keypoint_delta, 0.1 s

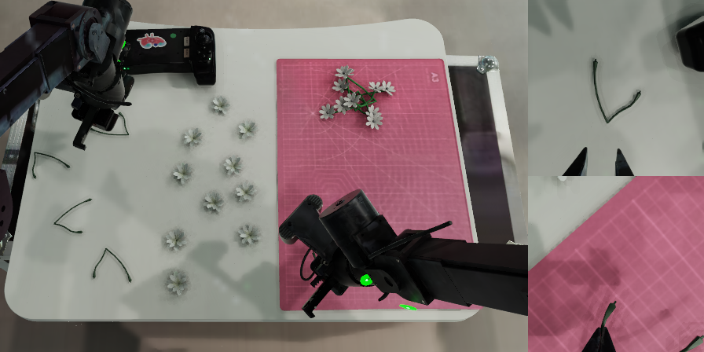R 100 820 237, -27 93 26, 66 -2 75, 1. L -228 764 461, -14 98 16, 34 -11 93, 17. Camera 845, 1 91 42, 100 -1 0

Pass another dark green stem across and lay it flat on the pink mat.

R500508500502500504496500497 L494524512462497492460489483
